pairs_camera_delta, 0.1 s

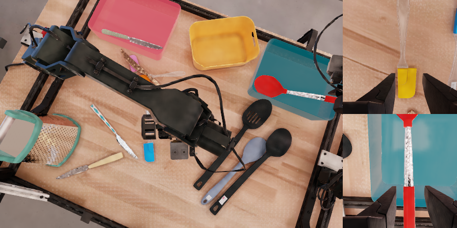R 423 -68 567, 0 17 99, 33 -93 16, 24. L 15 41 615, -1 17 99, -100 3 -2, 24. Camera 700, 0 -17 -99

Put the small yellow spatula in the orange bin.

R: rotation rx=-0.1 ry=+0.0 rz=+0.0 grip=+1 | L: position x=+4 y=+11 z=+44 rotation rx=+0.2 ry=-0.6 rz=-0.9 grip=+1
